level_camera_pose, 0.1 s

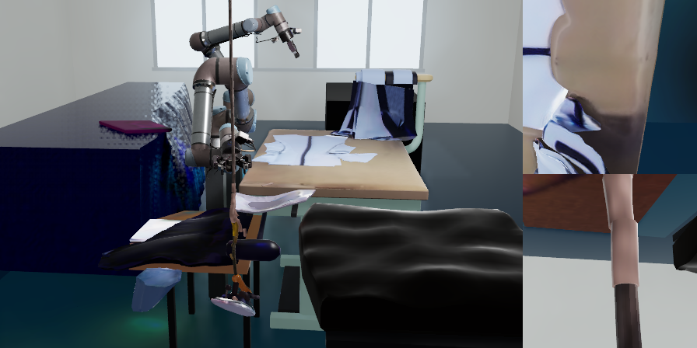R -102 557 2059, 11 28 -96, 99 0 11, 74. L 213 261 3508, 49 87 -5, 10 0 100, 88. Camera 701, 0 27 96, 100 0 0
R475639765511528404599500511074 L553565999549587495510500600088

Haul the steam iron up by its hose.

R475639765510528405599500511034
